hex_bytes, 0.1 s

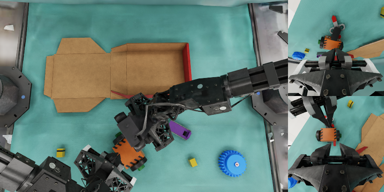R -9 583 21, -44 84 -30, -57 0 82, 32. L -67 588 -52, 20 93 31, -83 0 56, 0. Camera 680, 2 98 21, 100 -2 0

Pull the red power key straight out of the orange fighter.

7CE7FB86C8008008008467FD80E861800800800FFF
